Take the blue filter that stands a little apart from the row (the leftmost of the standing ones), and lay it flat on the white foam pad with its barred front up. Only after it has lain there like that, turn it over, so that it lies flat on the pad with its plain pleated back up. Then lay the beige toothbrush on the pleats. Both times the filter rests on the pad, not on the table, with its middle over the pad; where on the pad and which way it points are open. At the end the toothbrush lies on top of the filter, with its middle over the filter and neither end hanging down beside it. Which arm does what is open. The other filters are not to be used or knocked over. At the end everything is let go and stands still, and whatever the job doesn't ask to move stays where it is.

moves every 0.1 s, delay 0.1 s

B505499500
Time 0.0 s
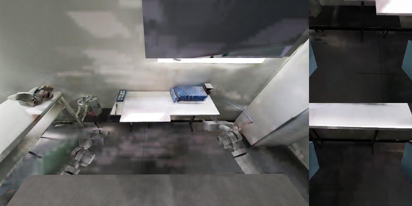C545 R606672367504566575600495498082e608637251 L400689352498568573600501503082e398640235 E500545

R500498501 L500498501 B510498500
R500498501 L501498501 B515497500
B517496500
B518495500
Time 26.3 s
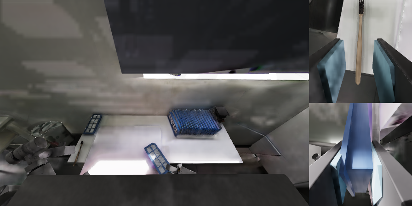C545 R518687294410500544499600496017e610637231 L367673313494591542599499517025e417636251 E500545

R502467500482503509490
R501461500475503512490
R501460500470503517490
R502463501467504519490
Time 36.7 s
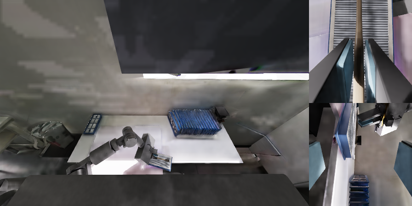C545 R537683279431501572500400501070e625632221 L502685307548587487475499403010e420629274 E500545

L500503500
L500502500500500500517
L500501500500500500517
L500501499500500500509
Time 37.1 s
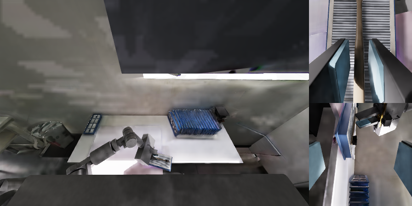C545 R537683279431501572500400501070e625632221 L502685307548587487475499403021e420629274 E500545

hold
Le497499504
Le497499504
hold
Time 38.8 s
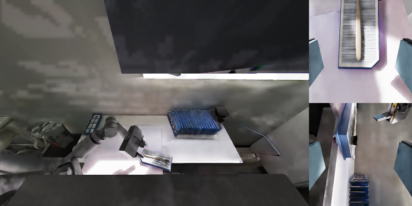C545 R537683279431501572500400501070e625632221 L480667312548586486475499403069e405627279 E500545

L478488507
L486492505
L493496502
L498500501
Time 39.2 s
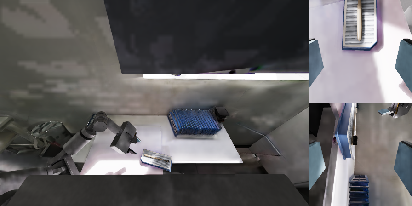C545 R537683279431501572500400501070e625632221 L473663314548586487475499403069e399625281 E500545

hold
hold
hold
hold
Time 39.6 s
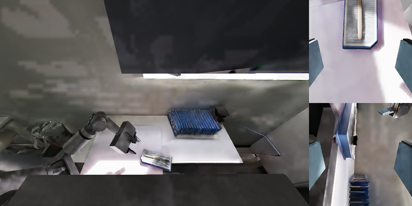C545 R537683279431501572500400501070e625632221 L473663314548586487475499403069e399625281 E500545

hold
hold
hold
hold
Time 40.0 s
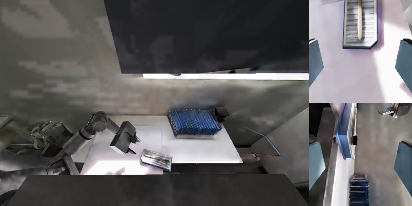C545 R537683279431501572500400501070e625632221 L473663314548586487475499403069e399625281 E500545

hold
hold
hold
hold
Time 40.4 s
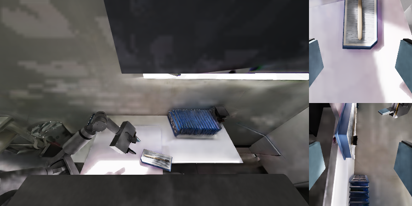C545 R537683279431501572500400501070e625632221 L473663314548586487475499403069e399625281 E500545

done
